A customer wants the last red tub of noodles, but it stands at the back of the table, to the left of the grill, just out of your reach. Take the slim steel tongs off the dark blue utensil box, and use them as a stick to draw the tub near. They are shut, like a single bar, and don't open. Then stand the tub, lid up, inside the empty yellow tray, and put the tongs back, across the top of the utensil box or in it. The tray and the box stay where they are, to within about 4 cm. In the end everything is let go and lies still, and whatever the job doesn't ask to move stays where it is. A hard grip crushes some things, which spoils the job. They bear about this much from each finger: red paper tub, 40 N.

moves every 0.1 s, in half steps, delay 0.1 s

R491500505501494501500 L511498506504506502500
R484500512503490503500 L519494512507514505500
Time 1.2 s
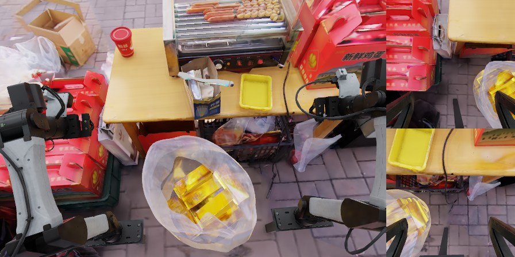C561 R600649349496587549600500507098 L404651337497588548599498510098

R471498521507480505494 L537490523512526508500
R458498531510472508494 L550484531519534512500
R447498537512466510493 L556478535525540512494
R442498540512464510500 L559470535529542514494
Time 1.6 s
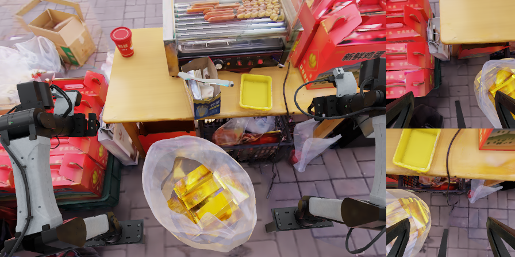C561 R597649351492586551599501514092 L409652340500587550600500499097

R440496541514462512494 L559462535532544514493
R440494541514460512500 L562460535535546514500
R440492541514460512494 L563462537533546513495
R439492540515460513500 L565462538533546513500
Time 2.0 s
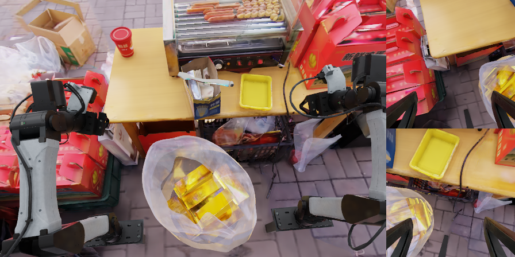C561 R591650356481583552596504529085 L417651345505582558598508479089

R437490538516460512494 L568458538535548511495
R437486538518460514495 L568458538535548511500
R436488537516460512493 L568460536535548511495
R436488537515460513500 L569460537535548511500
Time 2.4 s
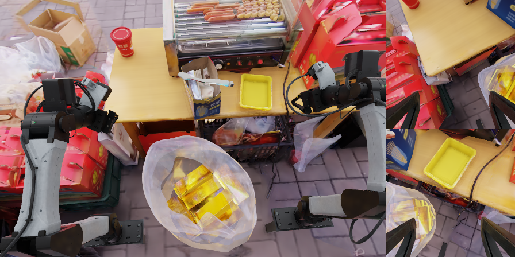C561 R584650361469580552589506544077 L426649350513575564590517461084

R436486537518460514494 L571460536534548510495
R436480537518460514500 L570460539534548510500
R436474537521460514494 L572464540532550511500
R436472537521458514500 L573470544531550510500
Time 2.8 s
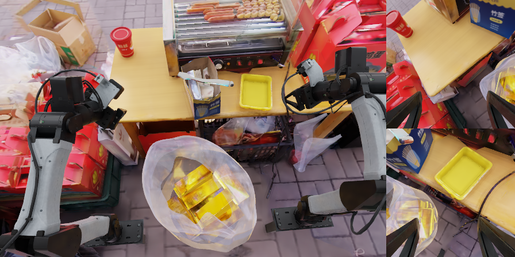C561 R577652366457576548581509558070 L434645354523568569579528446079

R438470535522460515494 L573470544529550511494
R436468534522460515500 L575466543531550510494
R436470531519460515494 L575458540534552510494
R438470530519462515500 L576448539535552509500
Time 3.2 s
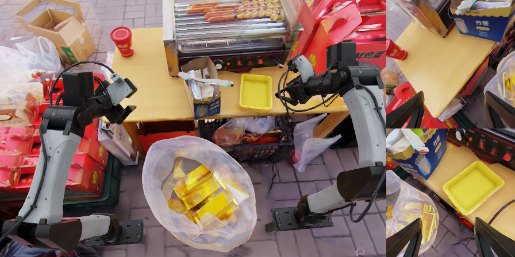C561 R570652372446572544570509571063 L443646360534565568564537433073

R441472527519464515494 L576442539538552509495
R442474523518466514500 L578442537538552509500
R439472526518464514495 L578448535538552509500
R436472528519462515500 L578450535535552509500
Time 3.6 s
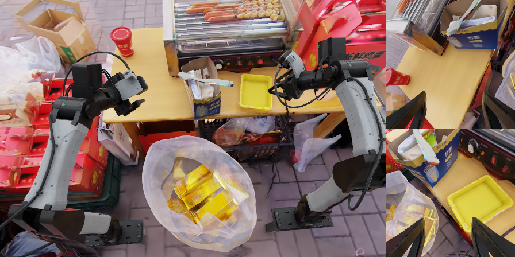C561 R563652376438568539559508580056 L452643366545560566546548425068

R428480531518460516500 L572452529534548507494
R427484526518460516500 L564452525531544504494
R428484525516462515500 L556458517527538503500
R443480517515468513500 L546460512523532501500
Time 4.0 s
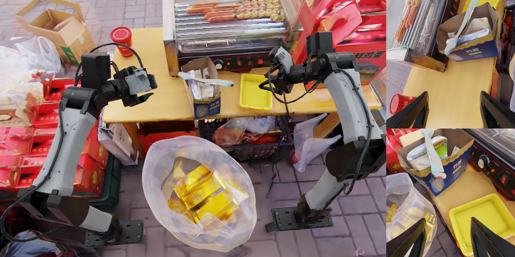C561 R555652382429563532546505589054 L460641371555556562528558423063

R450480513512474513500 L543462509520528501500
R457482507509478513500 L539466507520526501500
R459484505508480512500 L538468506517524501500
R460486504507482510500 L535474503514522501500
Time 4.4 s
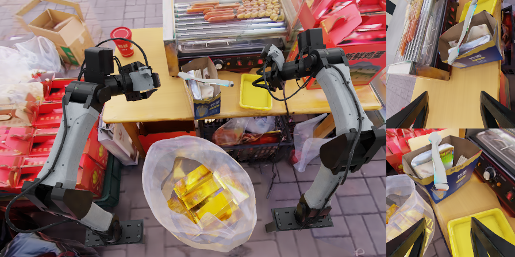C561 R550652385425560528537502593054 L464639373559553560519563425063

R463486504507484510500 L534474504513520499500
R466486504507484510500 L533478500510520499500
R467486506507484510500 L533478500510520499500
R469486504507484510500 L530480500509518498500
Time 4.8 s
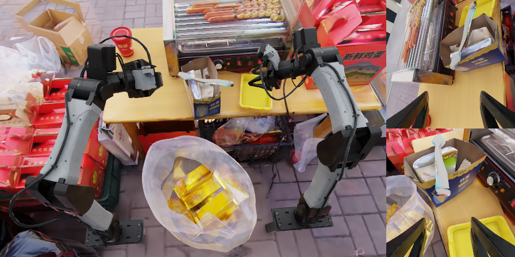C561 R546653386423559526533501595054 L466638375562552559514567427063

R473486500504486510500 L526484495506516497500
R478486496502488509500 L520486492504514496500
R479484495502490509500 L519484491503512497500
R482486492502492509500 L519484491503510497500
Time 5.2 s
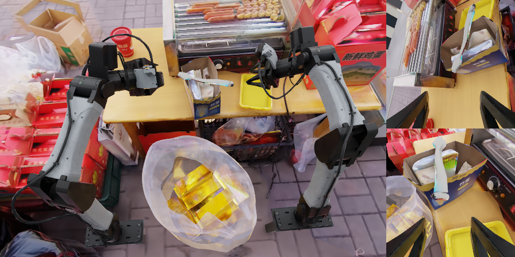C561 R545653387422558525530500595054 L467637376564551558511568428063

R482486492500492508500 L517484492503510497500
R482486492500492508500 L515492492500508497500
R485488492501492507500 L510498493
R490494495500496506500 L504504496
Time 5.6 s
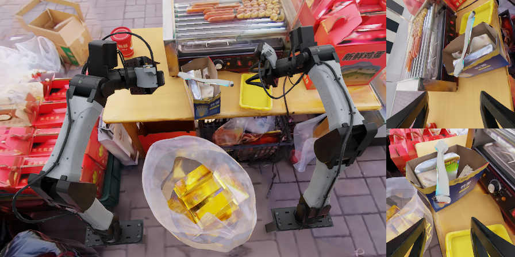C561 R544652387420556523528500596054 L469635375566549557510570429063

R496498498 L503502497
hold
hold
hold
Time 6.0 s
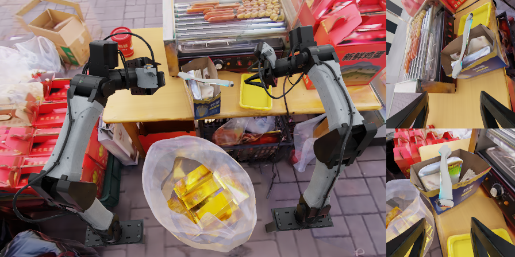C561 R543651386419554522526500596054 L470635375567549555509569428063

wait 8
R501504499
hold
R501504499
R501504499
hold
hold
hold
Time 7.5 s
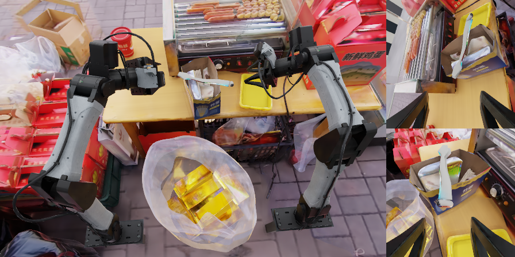C561 R543651387419554522527500596054 L470635375567549555509569428063

hold
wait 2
R484510501
R467524503
R449532506501498499500
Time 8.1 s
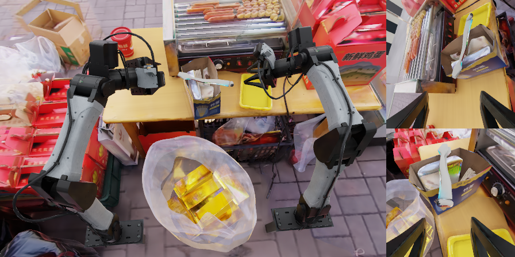C561 R542653387419554521527502596054 L470635375567549555509569428063

R446522509507498499500
R453510513510500499500
R465512515508502500500
R472510517506504500500
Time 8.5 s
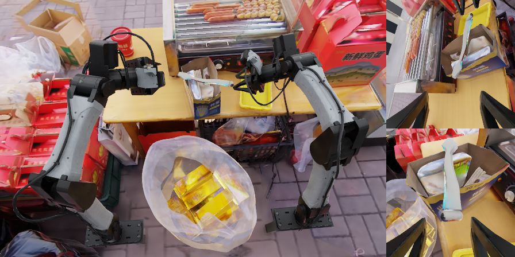C561 R533659386419555519524503597054 L470635375567549555509569428063

R478510517506504500500
R479506516506504500500
R481510515
R484510515
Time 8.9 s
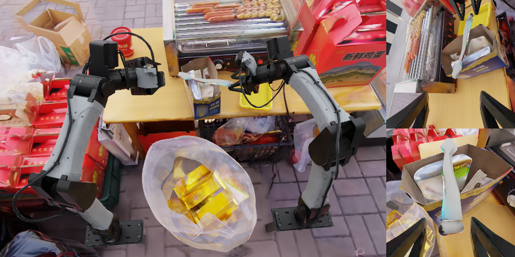C561 R529661387419555520525502597054 L470635375567549555509569428063

R484510515
R484514515
R485516514
R490514509
